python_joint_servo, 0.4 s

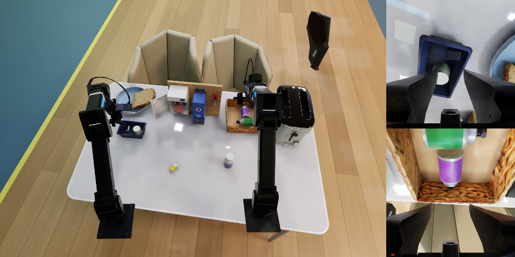R joints -4 148 114 -26 -3 -1, 585 -336 122, 45 -4 -89, 9 100 0, 59. L joints 14 168 147 -69 12 97, 518 356 104, 2 -17 -99, 99 10 0, 38. Camera -191 -28 1101, 54 0 -84, -4 -100 -3
right.servo_j([-0.071, 2.591, 1.983, -0.446, -0.051, -0.017])
right.gripper.move(0.059)
left.servo_j([0.250, 2.930, 2.564, -1.208, 0.210, 1.695])
left.gripper.move(0.038)

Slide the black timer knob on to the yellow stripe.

right.servo_j([-0.013, 2.428, 1.609, -0.150, -0.020, 0.041])
right.gripper.move(0.055)
left.gripper.move(0.039)
